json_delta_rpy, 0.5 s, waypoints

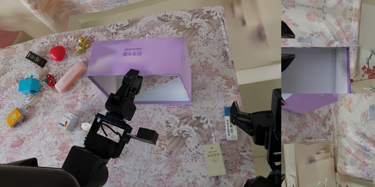R 338 -297 257, 79 15 -59, 13 -99 -8, 107. L 409 22 246, 95 -31 -9, -10 -1 -99, 30. Camera 155 -198 890, 29 28 -91, 8 -96 -27

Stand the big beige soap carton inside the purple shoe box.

{"right": {"position": {"x": -23.1, "y": 42.4, "z": -21.8}, "rotation": {"roll": 6.0, "pitch": 5.8, "yaw": -7.0}}, "left": {"position": {"x": -24.9, "y": 23.1, "z": -3.0}, "rotation": {"roll": -5.7, "pitch": 2.7, "yaw": -2.1}}}
